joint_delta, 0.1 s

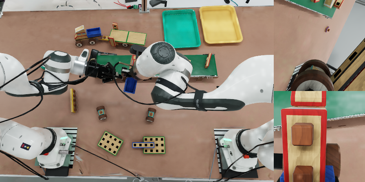R joints 49 5 15 -120 -6 146 76, 287 60 296, 19 32 -93, -11 -93 -34, 53. L joints -20 -6 -8 -152 -96 116 27, 311 125 253, -12 -93 -34, 40 -36 84, 0. Camera -22 4 1024, 31 4 -95, 1 -100 -4

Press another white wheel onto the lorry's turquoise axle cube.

R501498501502504496493460 L500500501500492497511500
